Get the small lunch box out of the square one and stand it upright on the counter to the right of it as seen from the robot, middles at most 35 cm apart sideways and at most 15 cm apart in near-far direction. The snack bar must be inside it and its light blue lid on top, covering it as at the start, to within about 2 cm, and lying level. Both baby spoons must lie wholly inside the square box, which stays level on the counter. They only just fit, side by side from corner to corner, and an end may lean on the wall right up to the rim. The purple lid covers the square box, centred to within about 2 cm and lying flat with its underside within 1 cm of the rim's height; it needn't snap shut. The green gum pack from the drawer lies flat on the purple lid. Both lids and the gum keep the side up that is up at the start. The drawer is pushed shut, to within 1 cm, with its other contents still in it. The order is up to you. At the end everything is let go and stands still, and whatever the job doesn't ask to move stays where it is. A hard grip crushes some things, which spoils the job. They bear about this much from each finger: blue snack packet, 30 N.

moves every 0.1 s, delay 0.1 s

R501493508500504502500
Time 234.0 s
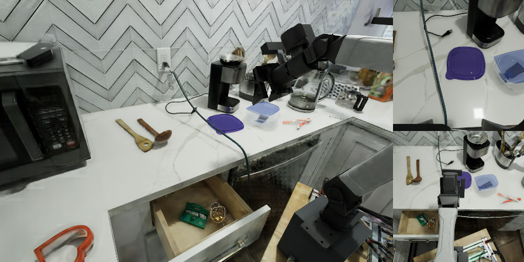C532 R561561406467567566589498546073

R502486517500508503500
R507488529498515504493
R513499537493521504493
R520516540487526503493
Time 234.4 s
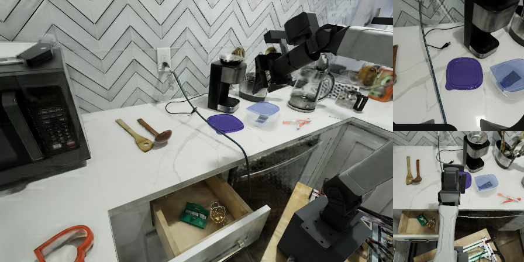C532 R561553412467561572591501541066

R523522540485528503500
R526524537485529503492
R527523535486529504500
R522522521489522502500
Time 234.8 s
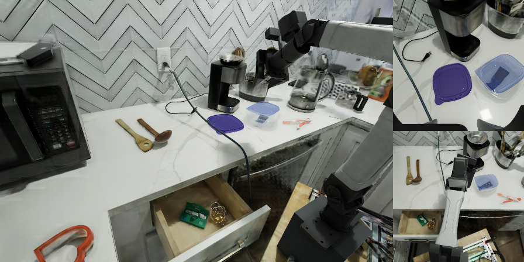C532 R565553427481565573598510517057

R523524521489522502496
R525526523488523502500
R522523521490519501500
R526530522489521501500
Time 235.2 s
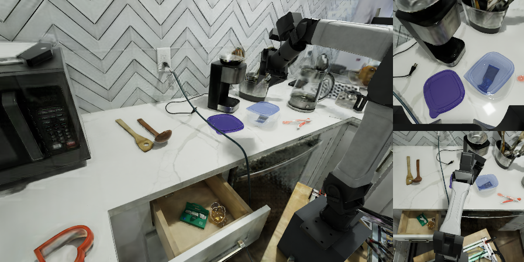C532 R570555436491568573599515497049

R528535519487522501500
R525532517488520500500
R529536518488521500491
R531539517488523501491
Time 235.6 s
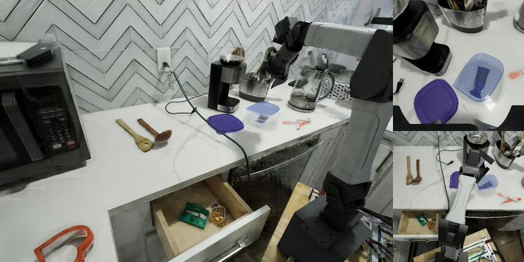C532 R577559445503572570596518478045

R528536515489520500500
R531536517489522501496
R533536518490523501494
R529532515491520501500
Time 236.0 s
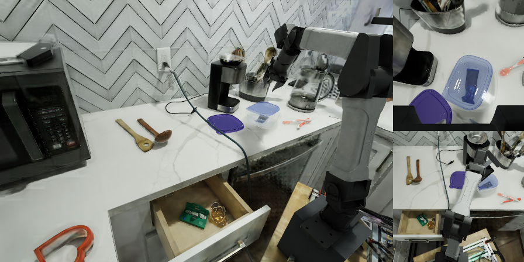C532 R584564453513575565589520460033

R533535514491521501496
R534538513490522501494
R528535510491518500500
R526538507490517499500
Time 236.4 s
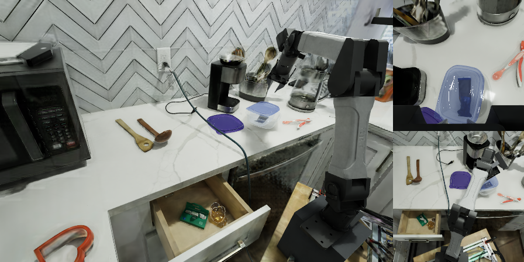C532 R592569461522576561580523444033

R523539502490514499495
R521538503490513499500
R520537502490512499500
R518533500491510499500
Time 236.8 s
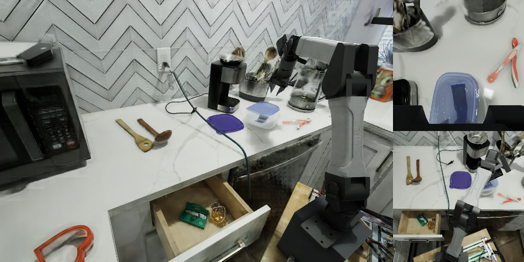C532 R596573463526578557574522437026

R514532497491508498500
R510531494490506498500
R509533494490505498500
R508534494489504498500
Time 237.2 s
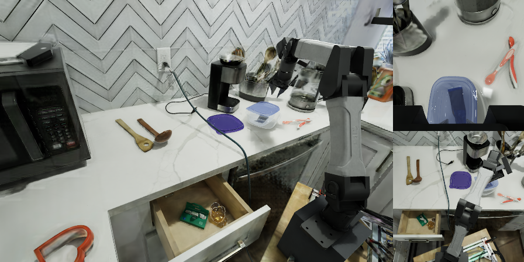C532 R598576465528579555571521433026

R508535493489504498500
R508534493489504498500
R508530492490503498500
R508527492491503498500
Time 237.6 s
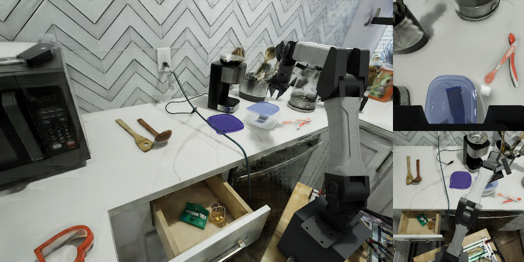C532 R598579465528580553571520432026

R508524492492503498500
R508524492492503498500
R508524492492503498500
R508524492492503498500
R508523493492503498500
R506520493493502498500
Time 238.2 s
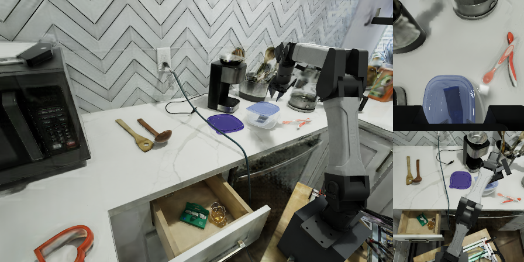C532 R599582464530581550570517431026

R503512494496502499500
R501502497
hold
R499498499
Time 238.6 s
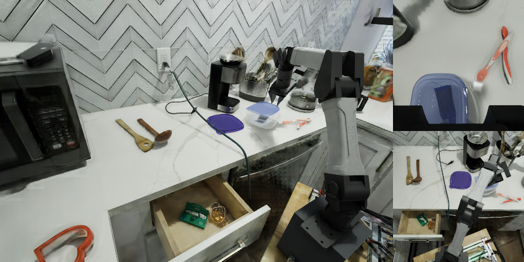C532 R600586463532583546569513429026

R499498499
R499497500
R499494502
R499493502
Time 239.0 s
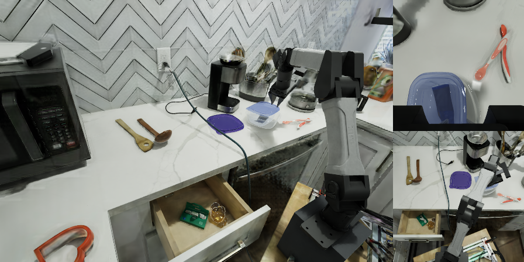C532 R601587463532584544569512428026

R499493502
R499493502
R499494502
R499494502
R499494502
R499494502
R499494502
R499494502
R499494502
R499495502
R499496502
R499498502
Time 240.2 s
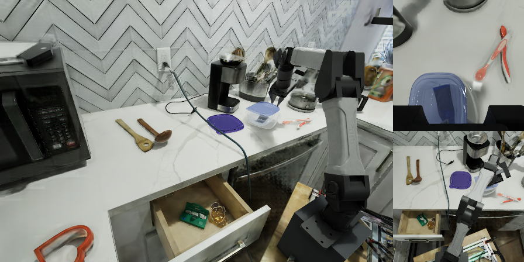C532 R601586463532583545569513428026

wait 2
R501503500500501500500
R501505500499503500500
R501506499499503500500
R501509498498503499500
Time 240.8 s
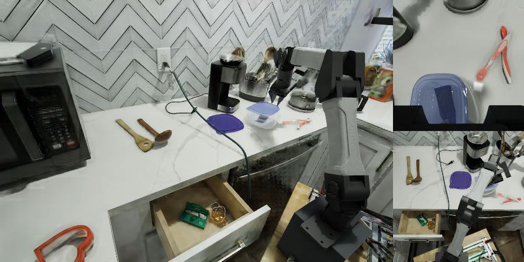C532 R600586463532583546568514428026

R502513498497502499500
R503514498496502499500
R503517498495502499500
R502520498495501499500
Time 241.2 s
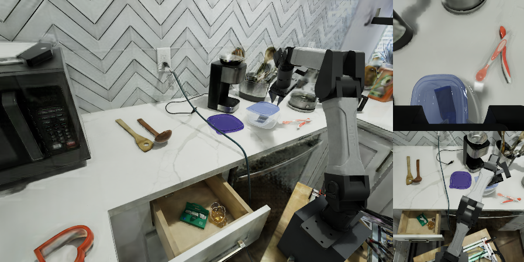C532 R601586463533583546567514427026

R502522498494501499500
R502525498493501499500
R501528497493501499500
R501529497492500499500
R501532497492500498500
R502535497491500498500
R502537497491500498500
R502540497490501498500
R502541497490500498500
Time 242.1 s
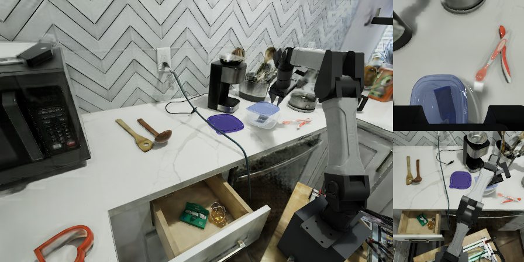C532 R601587463533583545566514427026

R502540497490500499500
R502539496490500499500
R501538496490500499500
R501537496491500499500
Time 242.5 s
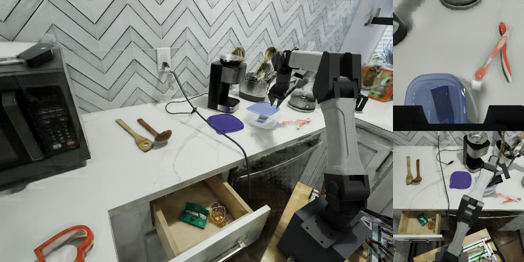C532 R601590463533584543566511426026

R501538496490500499500
R501538496490500499500
R501538496490500499500
R501537495491500499500
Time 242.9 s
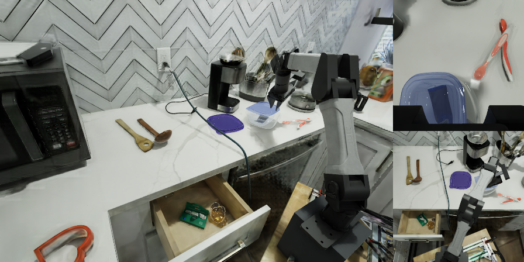C532 R601594463533585540566509426026

R501535495491500499500
R501534495491500499500
R501537495491500499500
R501539495490500499500
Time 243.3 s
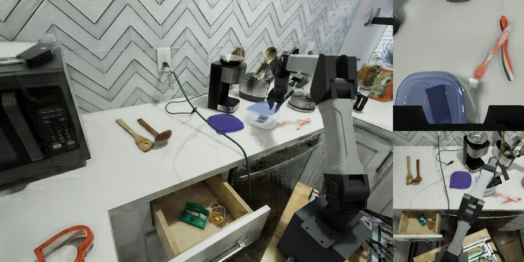C532 R601595463533586539566508426026

R501538494490500499500
R500500500500500500500
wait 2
R500502500
R500503499499500500474
R500502500499500500474
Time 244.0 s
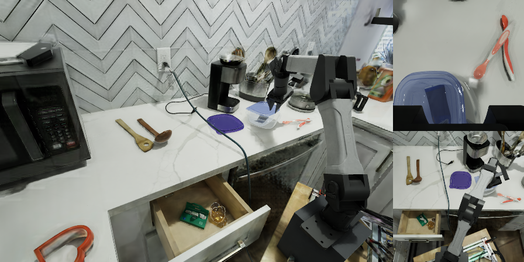C532 R601595463533586540566508426020

R500503499499500500486
R500503499499500500491
R500503499499500500491
R500503499499500500491
R500503499
R500503499
R500503499
R500503499
R500503499
R500503499
R500503499
R500503499
R500503499
R500503499
R500502499
R500502500
R500502499
R500502499
R500502499
R500502500
R500502500
R500502500
R500502500
R500502500
hold
R500502499
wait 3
R500478500505500500491
R500453500510500501491
R499435497515500501491
R498416495519500502491
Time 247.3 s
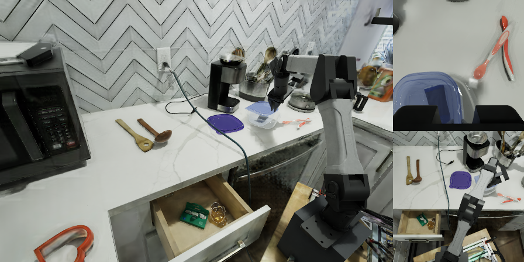C532 R601594463533585540566509426010

R498422496518500502491
R489437487516500502491
R479459478512500503491
R480477481508500502491
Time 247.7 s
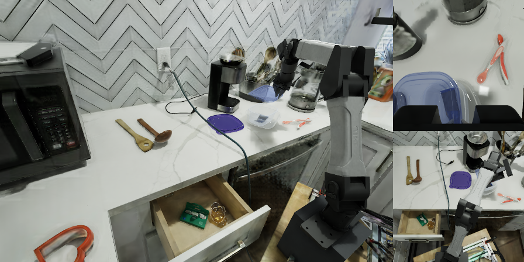C532 R600576461532580551566520427010

R475482480508500502491
R474483480510501503491
R476483476510502503491
R476481474512502503491
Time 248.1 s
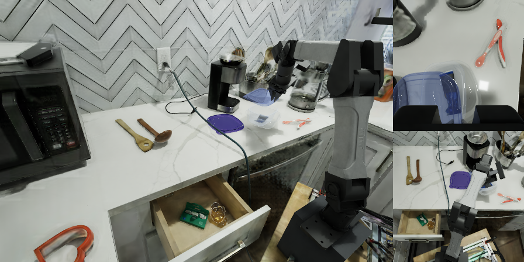C532 R591579450530582550567519428010

R476481475514503504491
R479483475514503504491
R481487475514503504491
R482490474514503504491
